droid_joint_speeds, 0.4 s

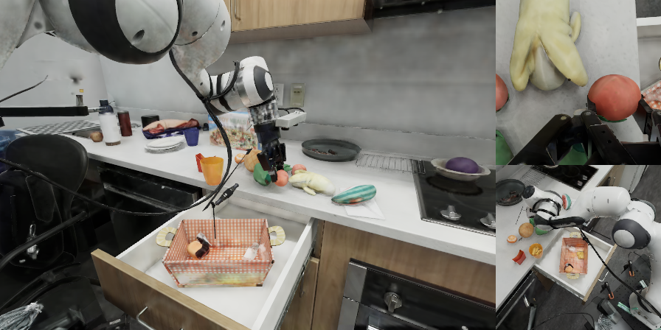R joints -4 40 23 -82 -34 114 -73, 708 98 251, 4 -29 -96, -97 -23 2, 42. Camera 169 -334 556, 64 67 -36, 72 -69 -1

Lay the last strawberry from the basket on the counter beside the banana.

[0.00, 0.03, -0.01, -0.02, -0.02, 0.04, 0.03, 0.99]
